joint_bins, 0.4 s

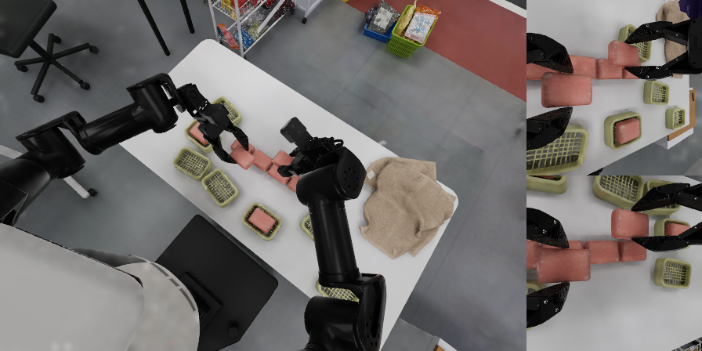R joints -55 -19 57 -79 6 44 71, 521 -3 88, 1 47 -89, 100 -1 0, 54. L joints -26 41 -30 -96 1 22 -75, 445 128 89, -1 -69 -72, -100 2 0, 53. Camera 263 -115 839, 22 18 -96, 62 -79 -1

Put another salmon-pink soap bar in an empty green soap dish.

122 116 115 163 123 105 128 106 171 156 140 82 137 116 131 106
